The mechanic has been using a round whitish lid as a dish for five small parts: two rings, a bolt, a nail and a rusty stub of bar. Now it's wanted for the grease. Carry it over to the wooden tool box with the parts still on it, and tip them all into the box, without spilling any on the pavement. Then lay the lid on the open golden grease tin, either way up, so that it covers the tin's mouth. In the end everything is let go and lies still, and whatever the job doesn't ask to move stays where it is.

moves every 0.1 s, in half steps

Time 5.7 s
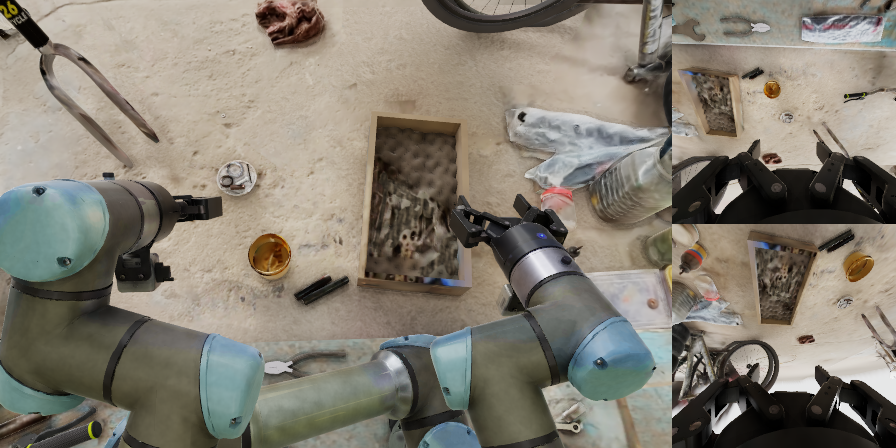C568 R557647323494555583400493497087 L440645318499588548400501495088

R501492504 L494512510497502497500
R503486505 L489524517495506495500
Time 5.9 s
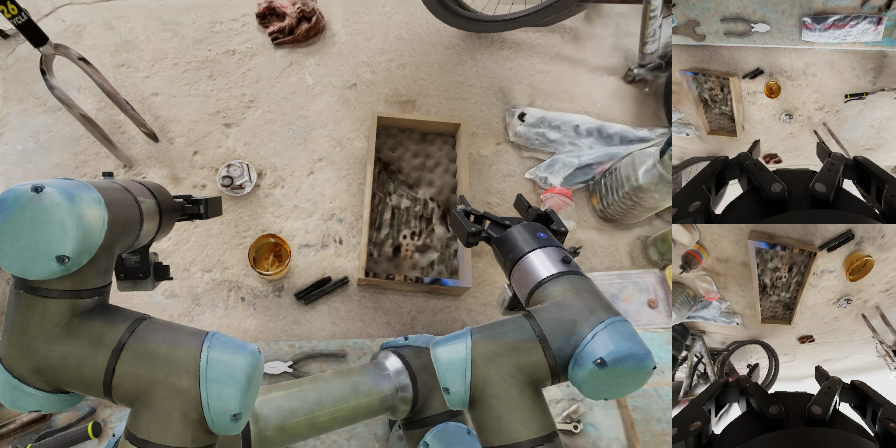C568 R557646323494555583400493497087 L439646318500588547400502496088

R505470513 L476554538487512488500
R508460517 L468574552482518485500
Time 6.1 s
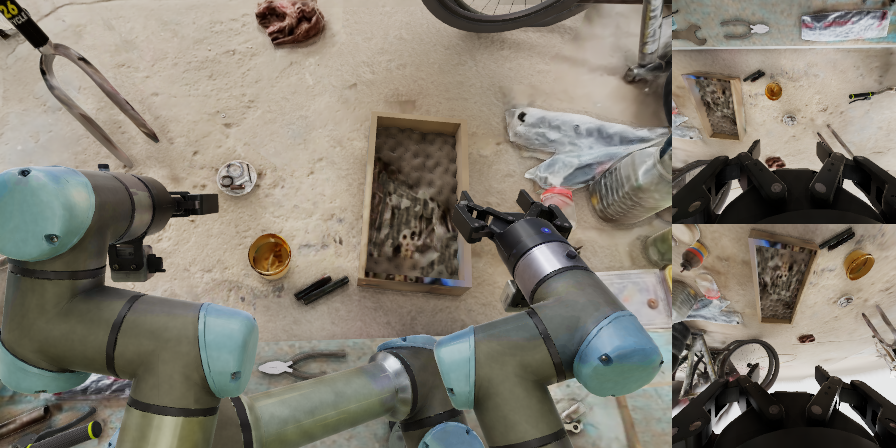C568 R558643324494555583400493497087 L437651322505590543400505500088

R509448523 L455602573475522479500
R511446522 L451614585474526475500
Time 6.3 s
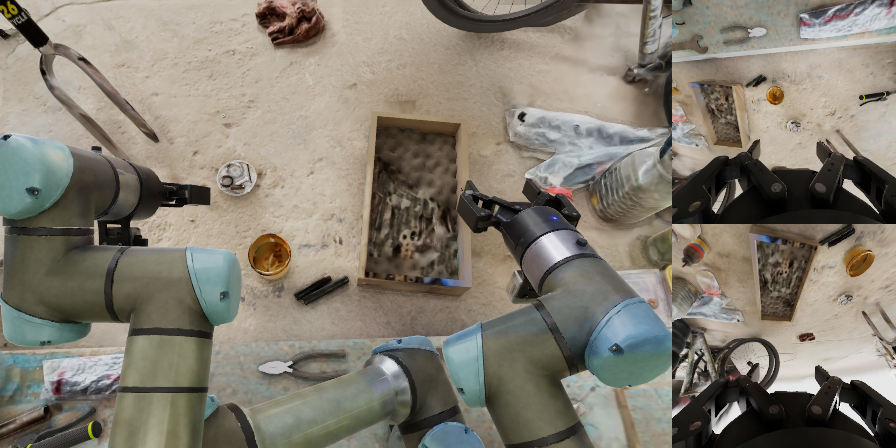C568 R558639326494555583400493497087 L433660328514593535401512507088

R511446522 L446632598469530472500
R511450522 L443642605469532470500
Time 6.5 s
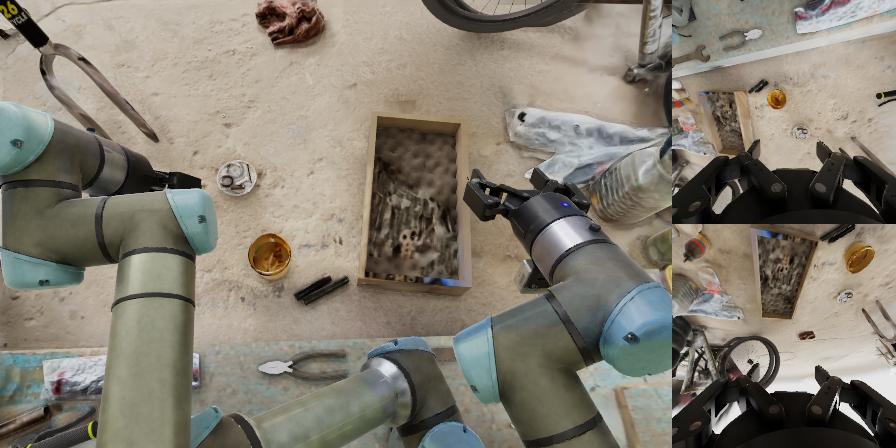C568 R559635328494555583400493497087 L430669335522593527403520513088

R508462517 L443652611467532470460
R505474513 L443658613467532470460
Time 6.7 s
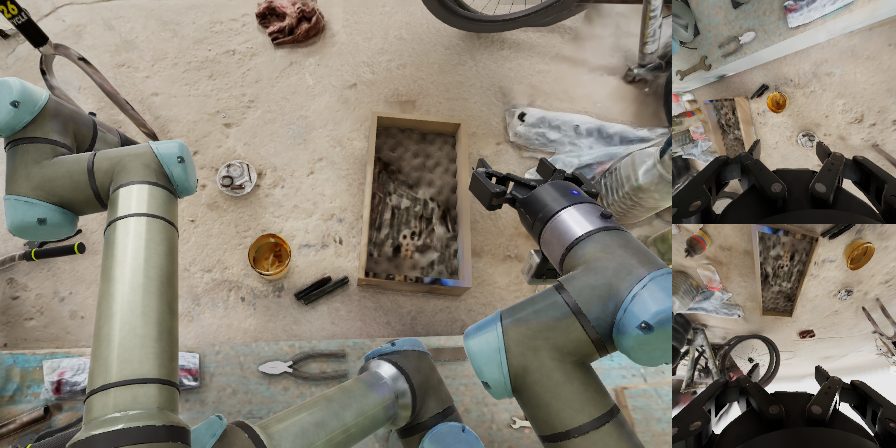C568 R560631329494555583400493497087 L424683345534593515407530520087

R501488506 L450660617467530470460
R500494502 L456664618469530472460
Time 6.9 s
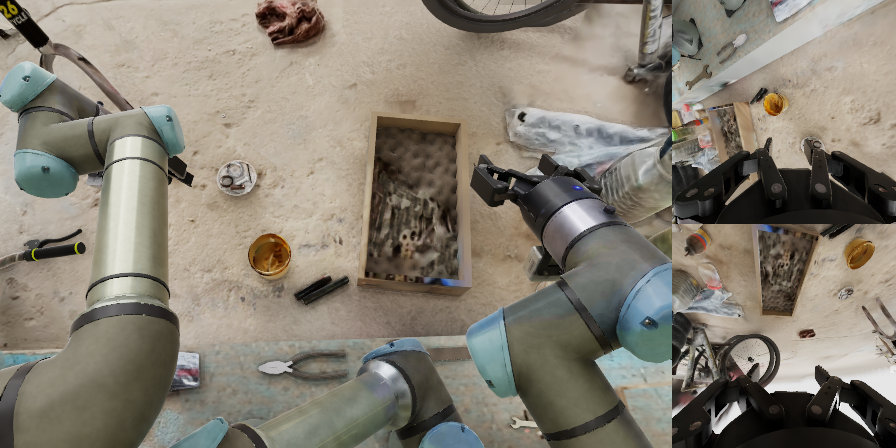C568 R560630330494555583400493497087 L420697355543590501412541525053

L466660616474524475468
L474658614477522480474
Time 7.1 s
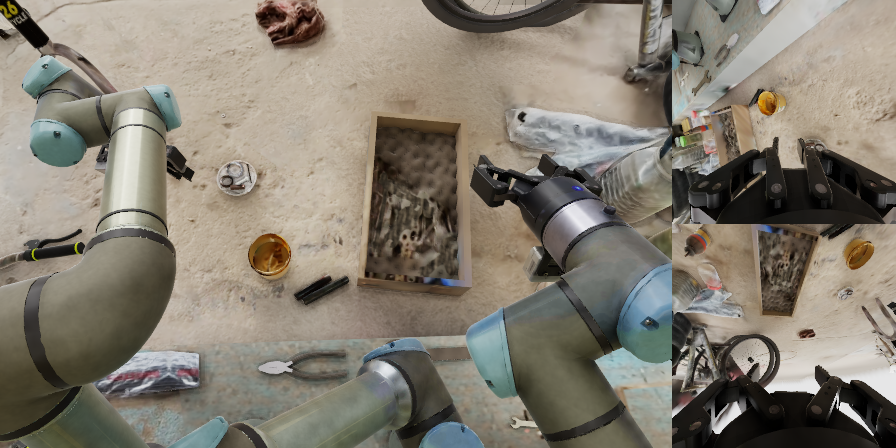C568 R560630330493555583400493497087 L416712366550586489419551529033

L485648610482516485489
L491644608488512490500
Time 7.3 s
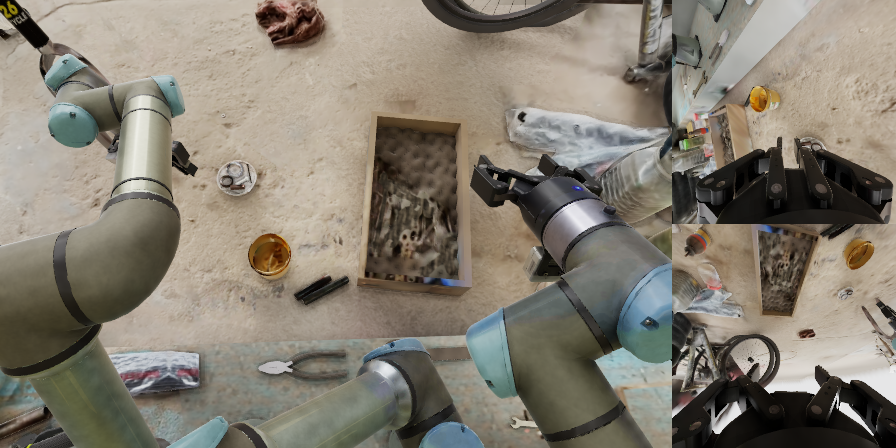C568 R560630330493555583400493497087 L414729379554582480424557530021

L497632599495506495500
L496626593
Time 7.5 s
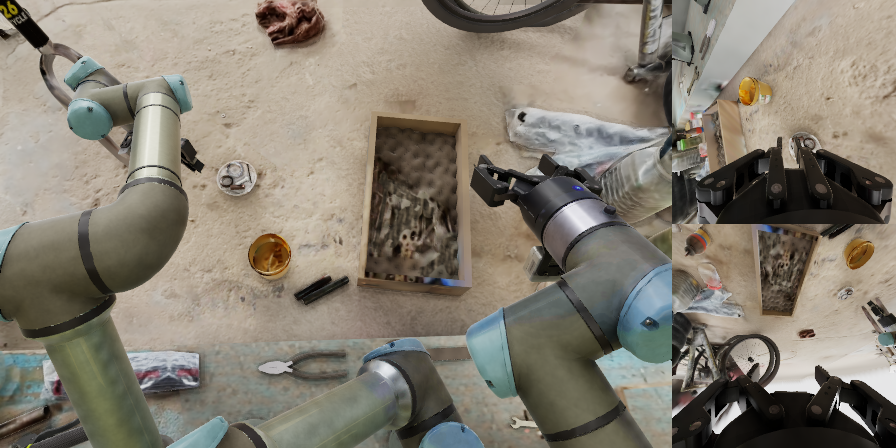C568 R560630330493555583400493497087 L414741388554581478425559530021

L498610582
L498602576
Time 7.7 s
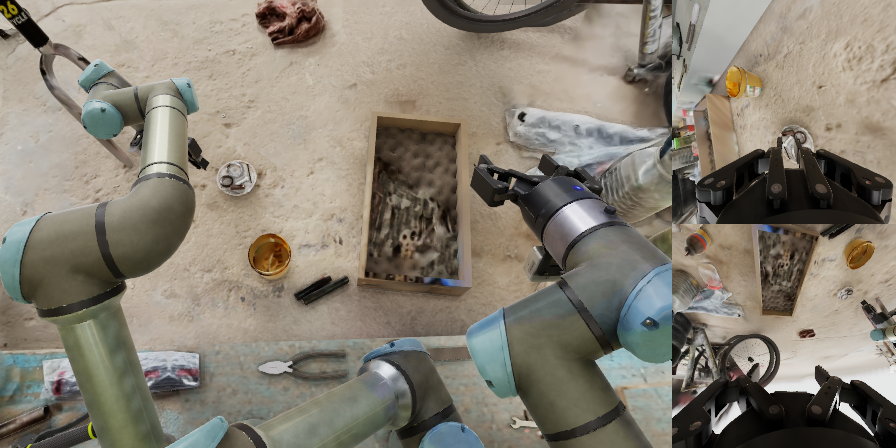C568 R560630330493555583400493497087 L414749394554581478425559530021

L498584564
L498574556
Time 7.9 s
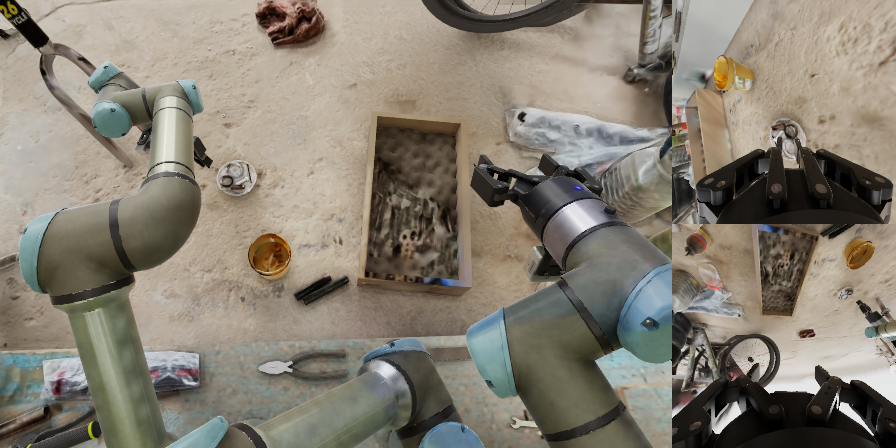C568 R560629330494555583400493497087 L413758401554581478425559530021

L499558543
L500548535
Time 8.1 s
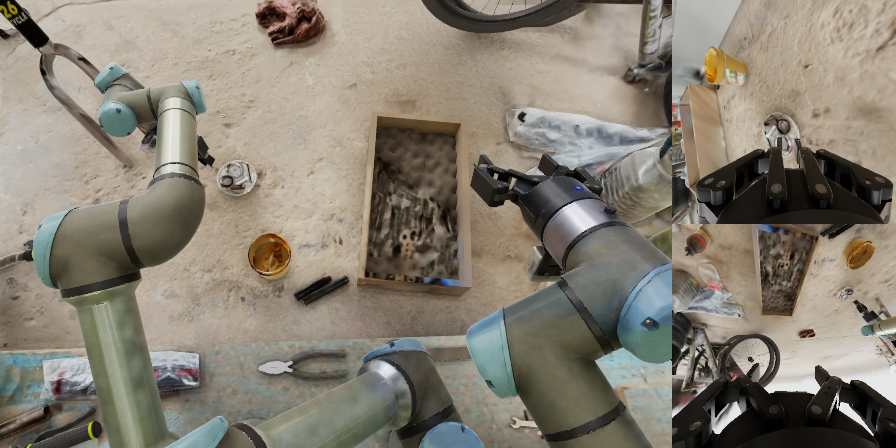C568 R560629330494555583400493497087 L413763405554581478425559530021

L500530520
L499520515
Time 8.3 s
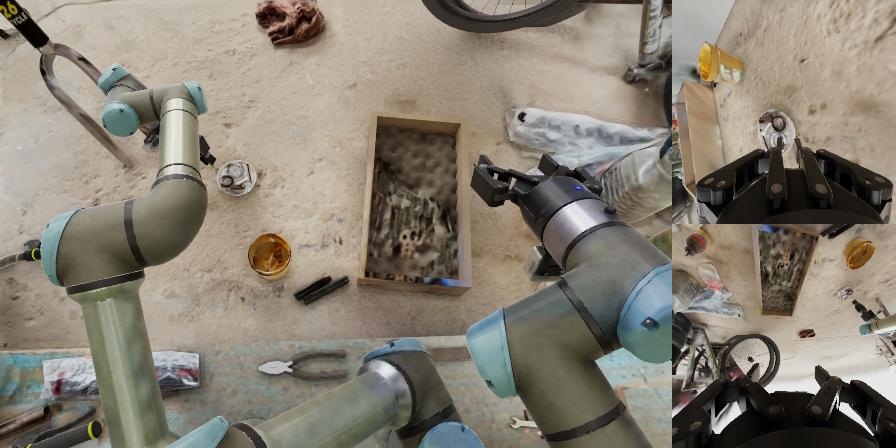C568 R560629330493555583400493497087 L413766407554581478425559530021

L501510506
L501506504
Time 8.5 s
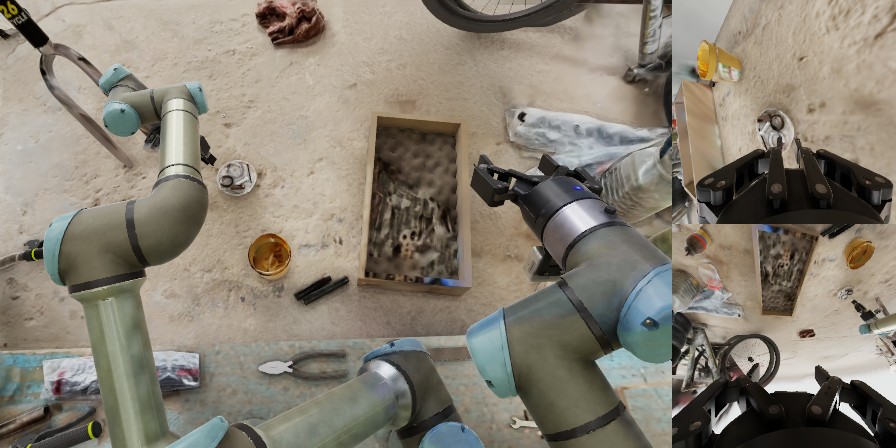C568 R560629330493555583400493497087 L413767408554581478425559530021

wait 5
L502506498
L503512495500498500500
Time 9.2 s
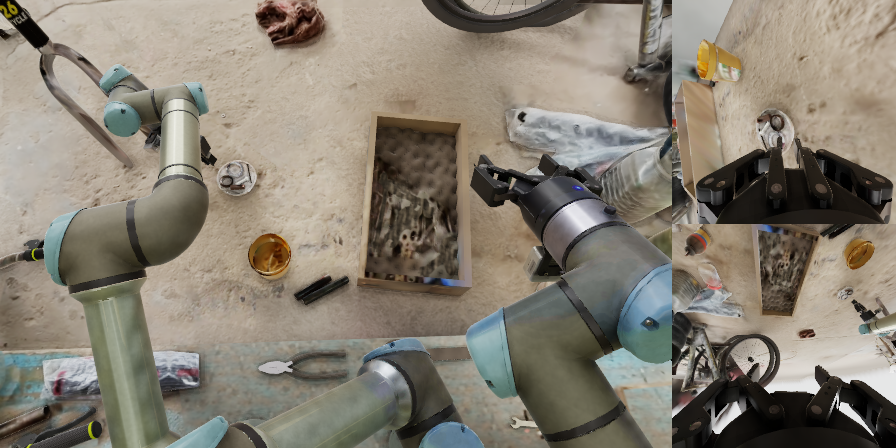C568 R560629330493555583400493497087 L413768407554581478425559530021

L507524492
L508530492500496500500
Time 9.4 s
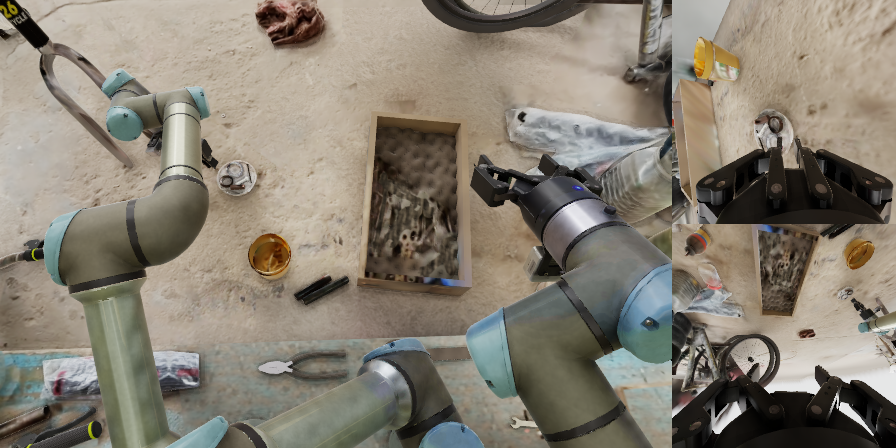C568 R560629330493555583400493497087 L414770407555581478425559529021

L509532496
L511534495
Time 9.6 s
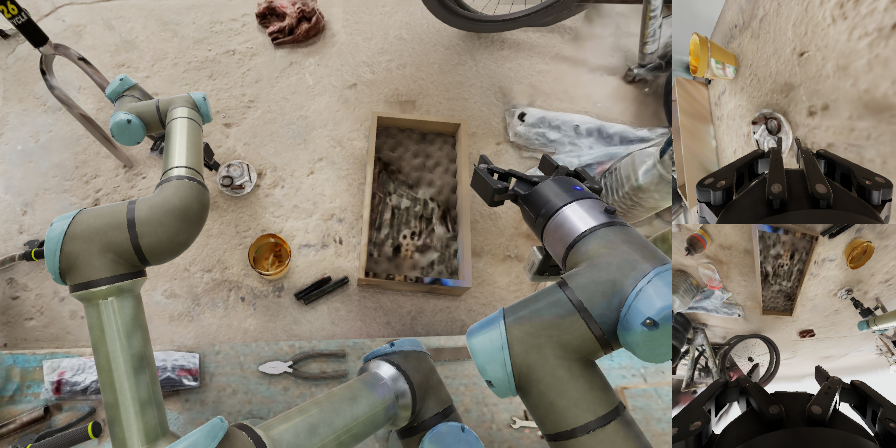C568 R560629330493555583400493497087 L415773406555581479424559529021

L512530497
L513530493
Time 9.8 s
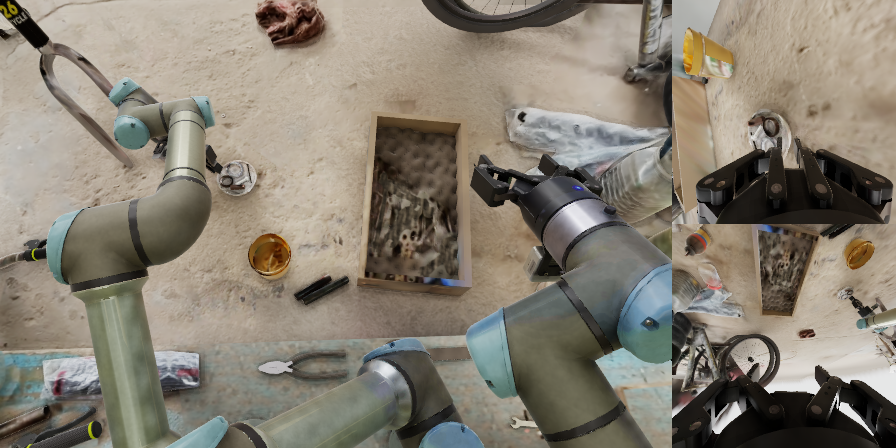C568 R560629330493555583400493497087 L416775406555581479424559529021

L511518495
L511512495
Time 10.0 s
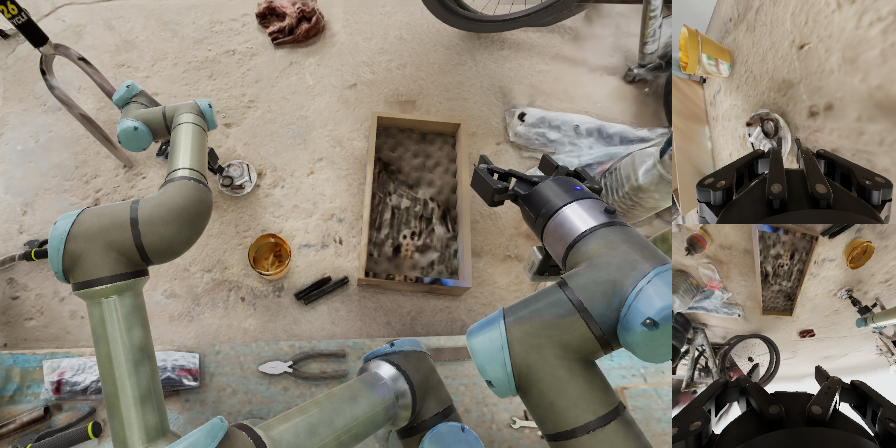C568 R560629330493555583400493497087 L417778405555581479424559529021

L509506496
L507504496
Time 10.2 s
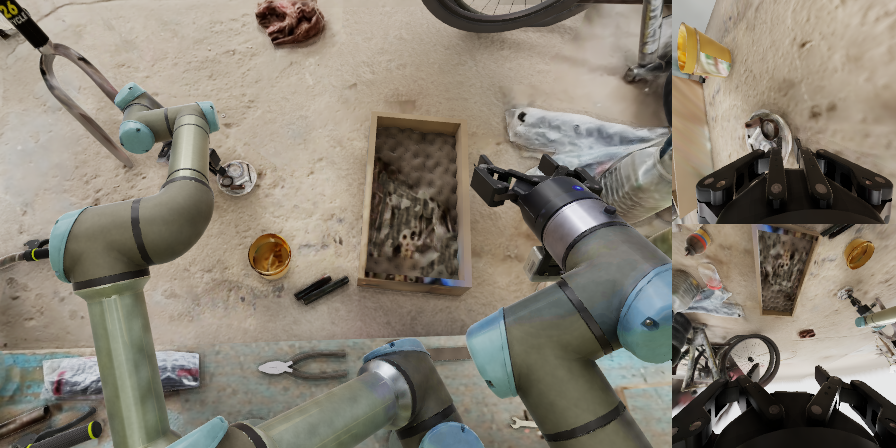C568 R560629330493555583400493497087 L418779405555581478425559529021

L506500499
L504500501
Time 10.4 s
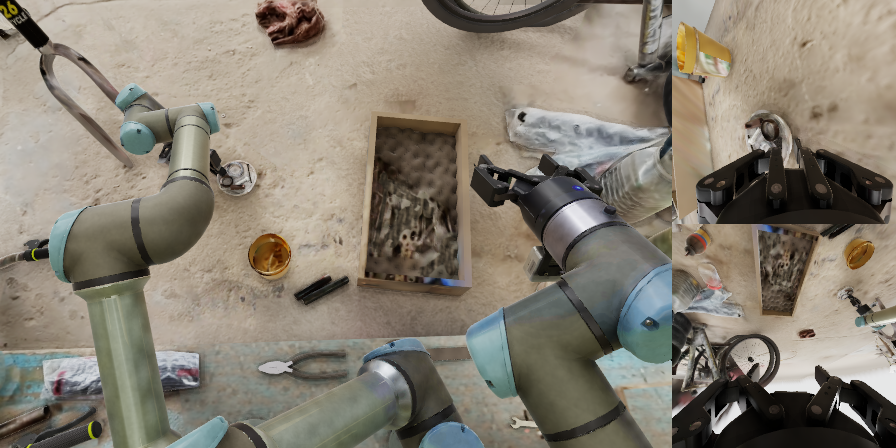C568 R560629330493555583400493497087 L418779405555581478424559529021

L502498502500500500479
L502498500500500500479
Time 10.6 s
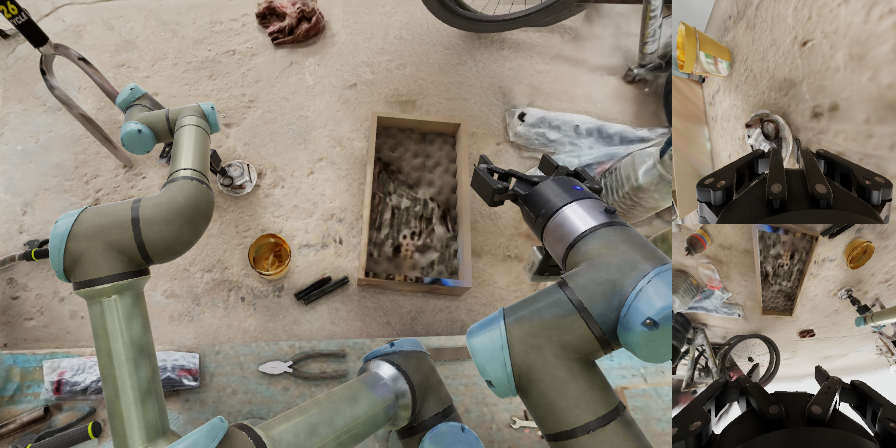C568 R560629330493555583400493497087 L418779405555581479424559529021

L500498500500500500479
L500498498502500500484
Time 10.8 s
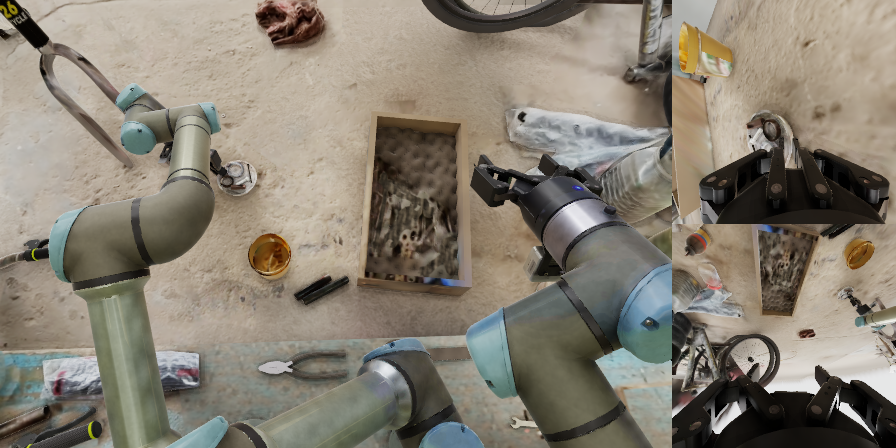C568 R560629330493555583400493497087 L419778404555580478425559528016

L498498500502500502485
L500498498500500500485
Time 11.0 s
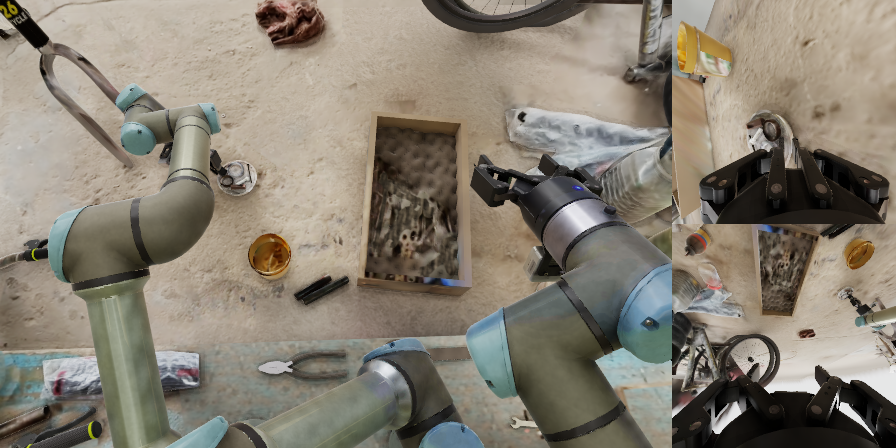C568 R560629330493555583400493497087 L419778404555581479425559529015

hold
hold
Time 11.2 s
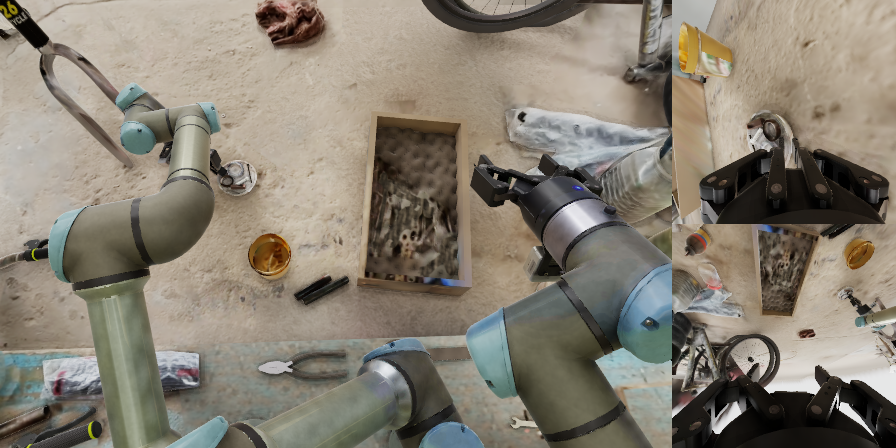C568 R560629330493555583400493497087 L419778404555581478425559528015

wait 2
L498494500
L498488500500500498490
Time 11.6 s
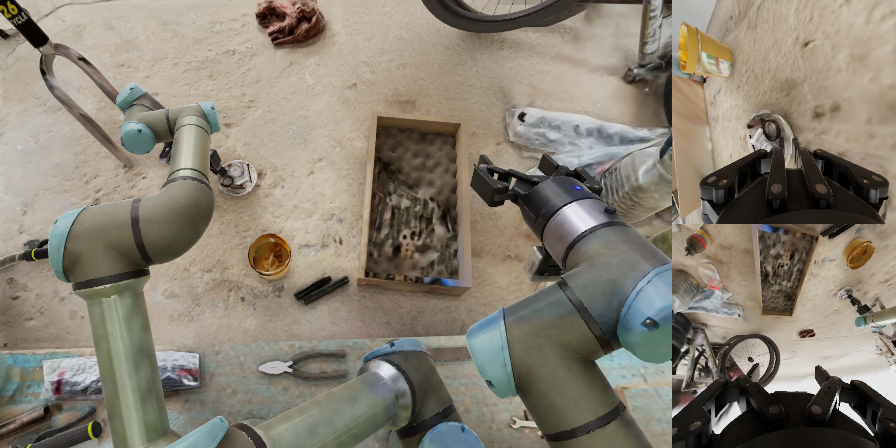C568 R560629330493555583400493497087 L419778404555580478425559528015

L498474500499500494490
L498462502498500492490
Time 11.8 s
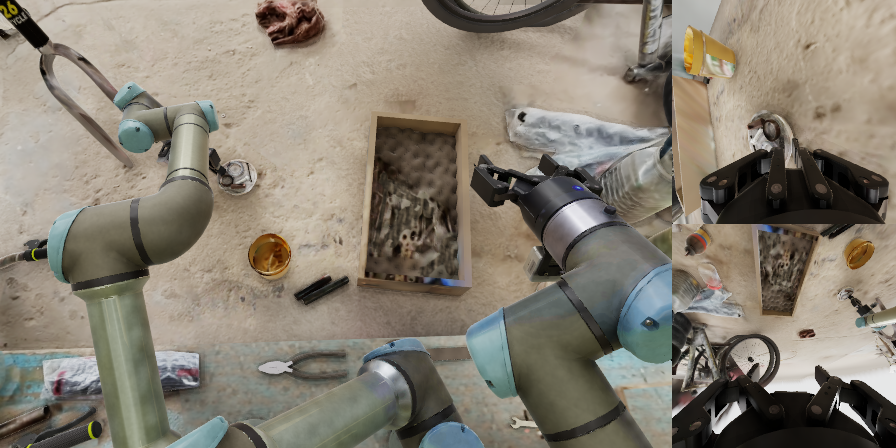C568 R560629330493555583400493497087 L419776404557579478426561528015

L500458502499500494490
L500458502499500496490
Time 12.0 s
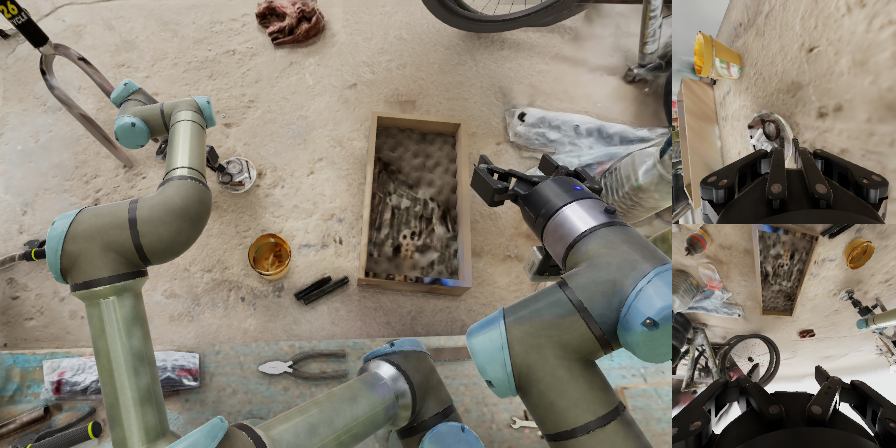C568 R560629330493555583400493497087 L419773404558578477427563528015

L498464502
L498470502
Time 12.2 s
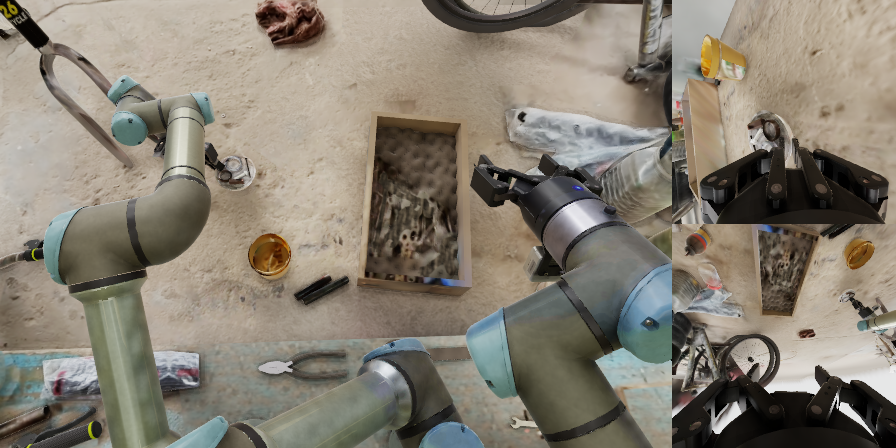C568 R560629330493555583400493497087 L419770404559578477427563528015

L498482502
L498488502
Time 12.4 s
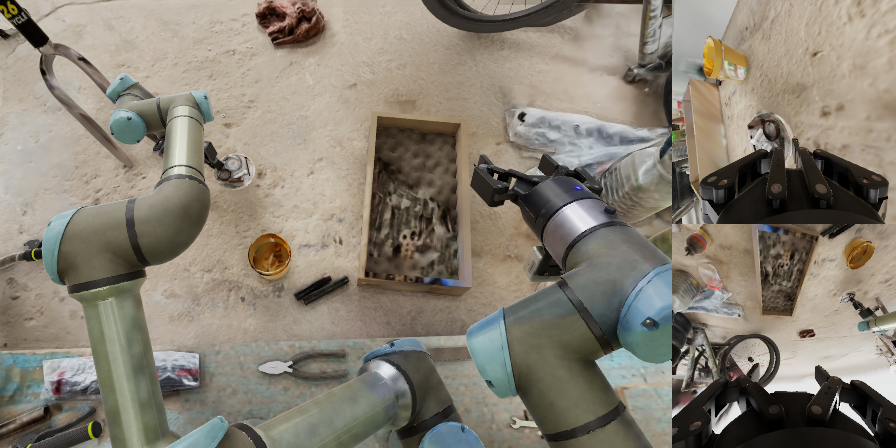C568 R560629330493555583400493497087 L419769404559578477427563528015

L498496502
L498496502
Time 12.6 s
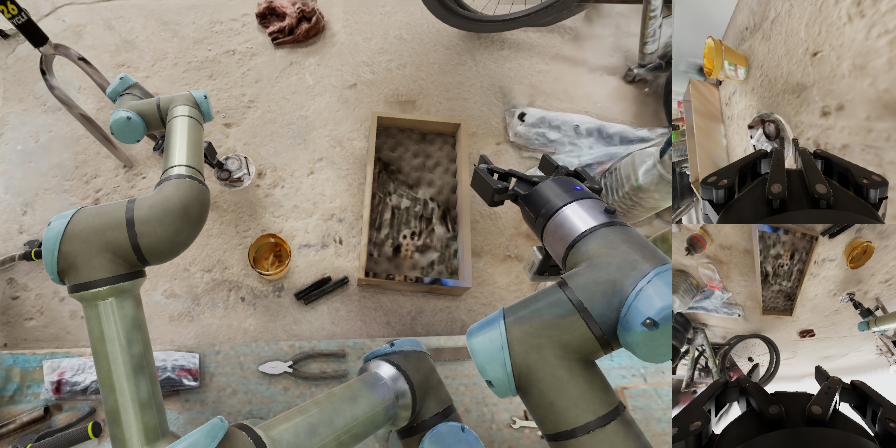C568 R560629330493555583400493497087 L419769404559578477427563528015

hold
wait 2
L510492500
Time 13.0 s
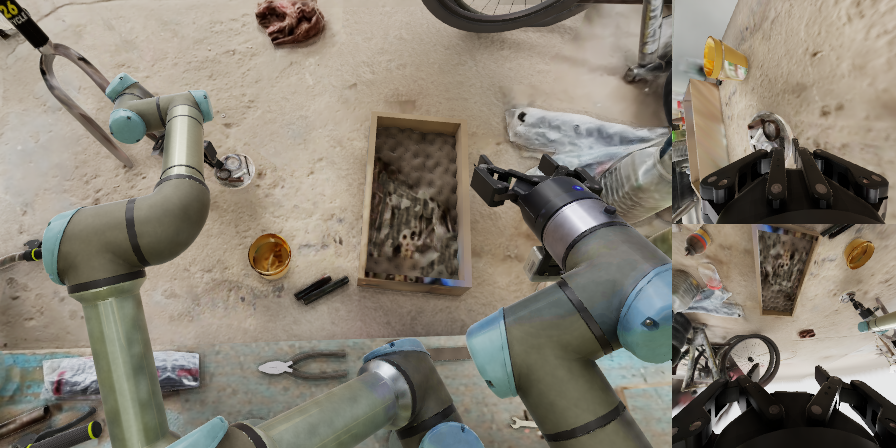C568 R560629330493555583400493497087 L419769405559578477427563528015

L522488499
L551476499502500498490
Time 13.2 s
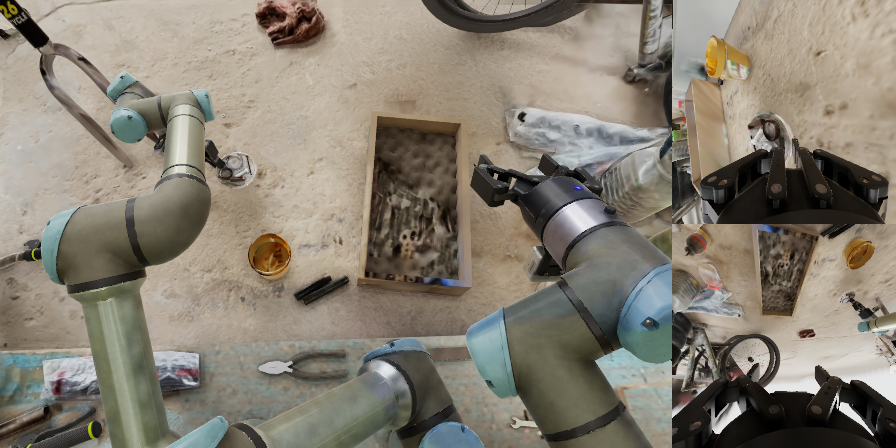C568 R560629330493555583400493497087 L420767404559578477427563528014

L572470501
L600458500
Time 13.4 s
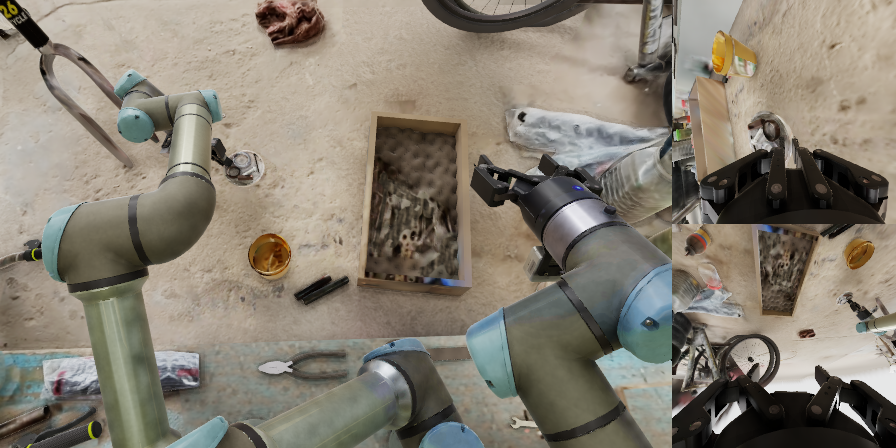C568 R560629330493555583400493497087 L428764404560577478428564528014

L615452499502500498490
L635448499
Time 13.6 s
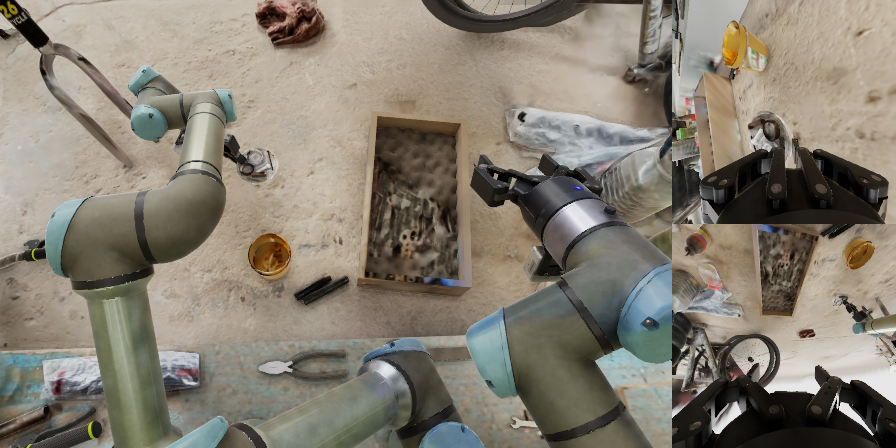C568 R560629330493555583400493497087 L439759404560577478429564528014

L645446499
L660450500
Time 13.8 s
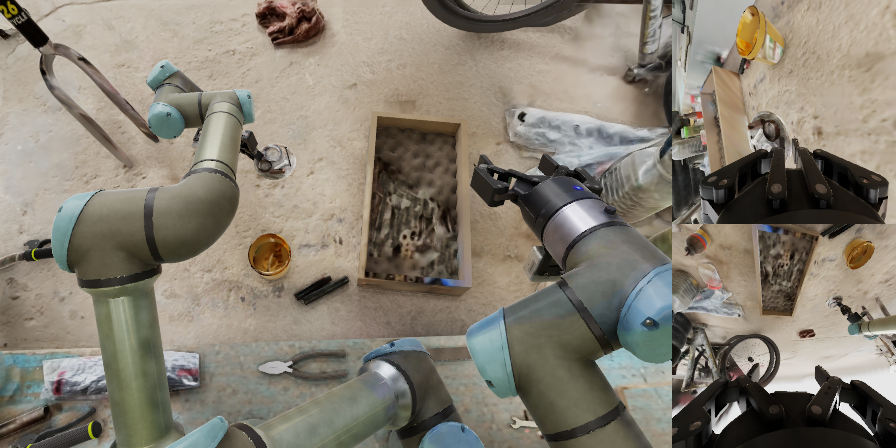C568 R560629330493555583400493497087 L452754404560577478429564529014

L664452499
L669462497
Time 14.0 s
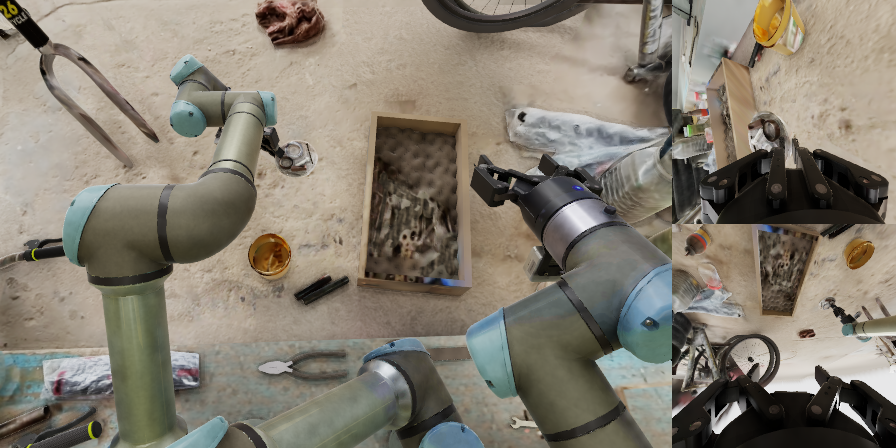C568 R560629330493555583400493497087 L467750404560577478429564529014

L669468497
L667482498
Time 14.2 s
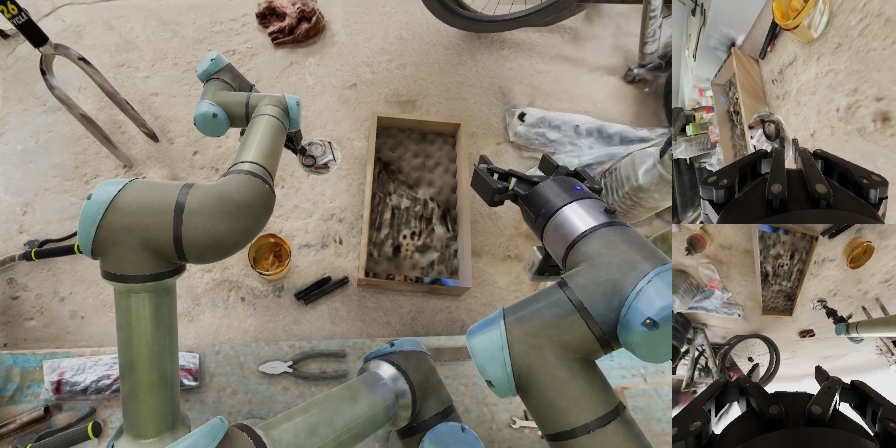C568 R560629330493555583400493497087 L482748404560577478429564529014

L664490499
L655498497
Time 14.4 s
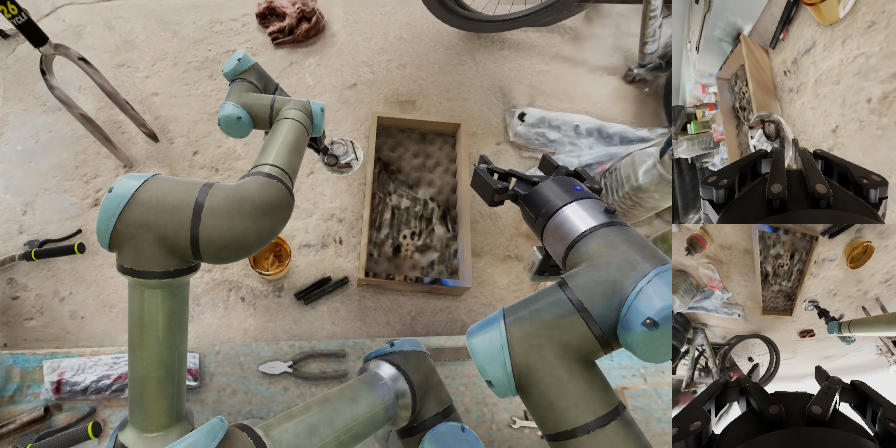C568 R560629330493555583400493497087 L497747404560577478429564529014

L647500496
L627496499505500511490
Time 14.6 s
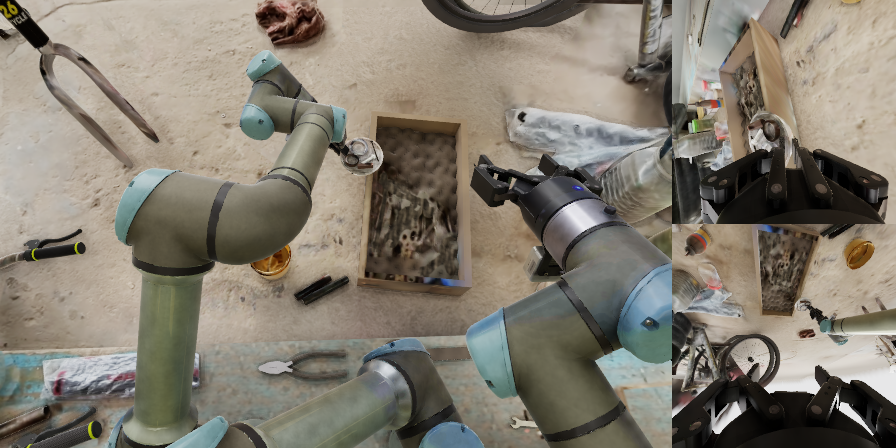C568 R560629330493555583400493497087 L510746404560577479428564529014

L615492499506500519490
L588490499512500536490
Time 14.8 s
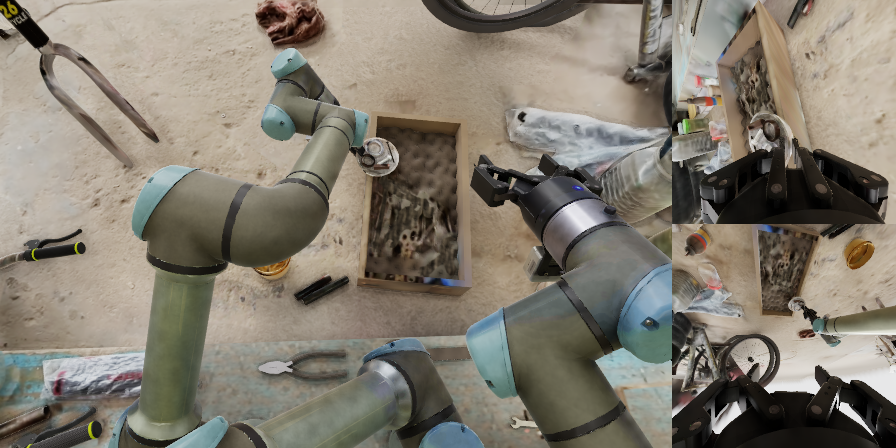C568 R560629330493555583400493497087 L519746404554582481424557530014

L573488498516500544490
L549486497522500554490
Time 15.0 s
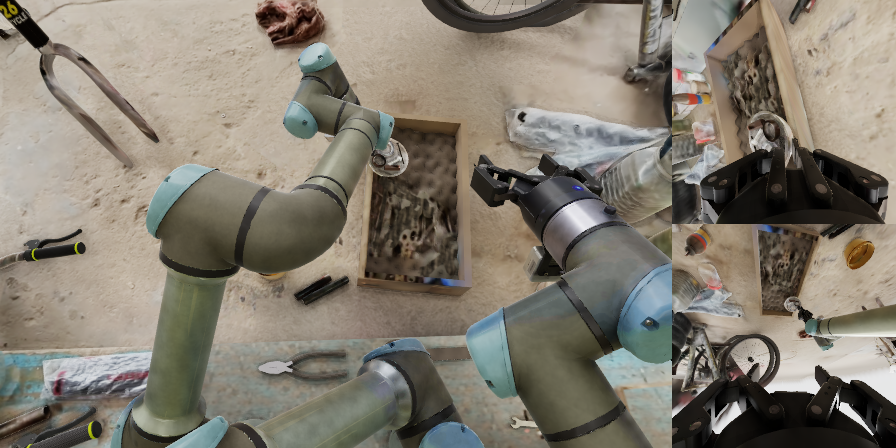C568 R560629330493555583400493497087 L526745404541590485416544533014

L536488494524500560490
L527486492527500566490
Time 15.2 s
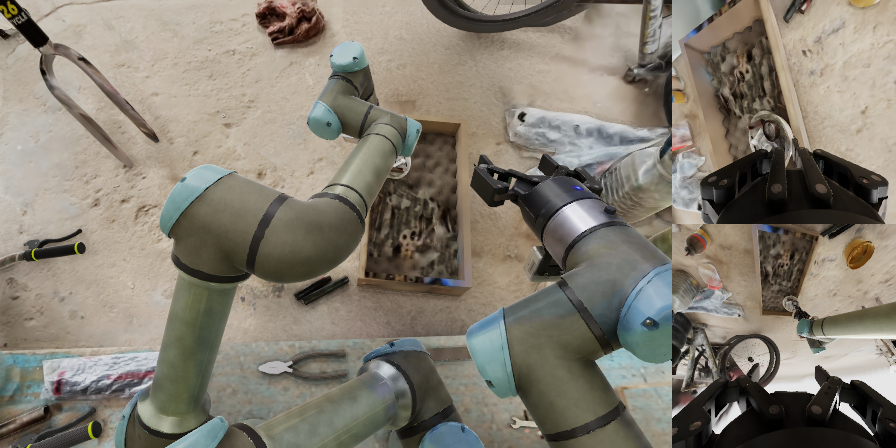C568 R560629330493555583400493497087 L528743403523597493410524536014

L528486490525500568490
L534484486525500566490
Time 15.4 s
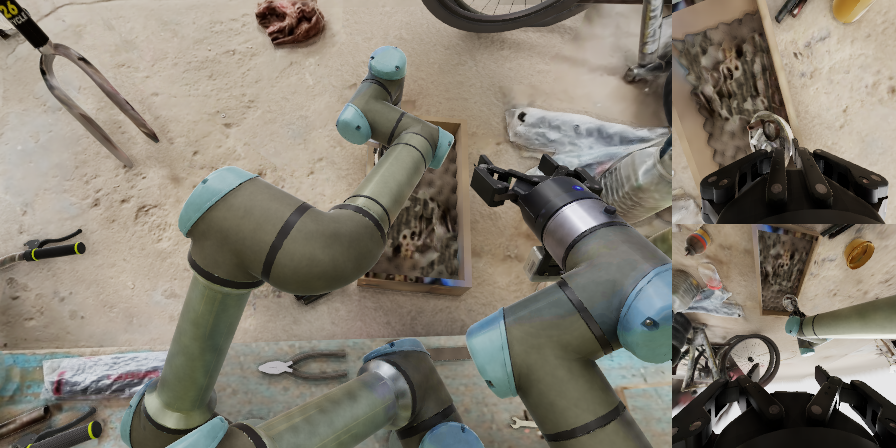C568 R560629330493555583400493497087 L531742402501600501407501537014

L538480486525500566490
L536468486523500558490
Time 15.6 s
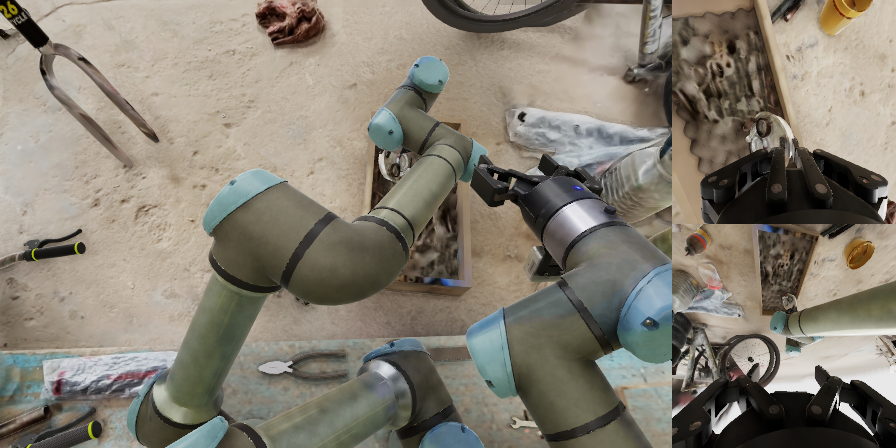C568 R560629330493555583400493497087 L534740401481598508409479536014

L530458489522500554490
L517458494515500540490
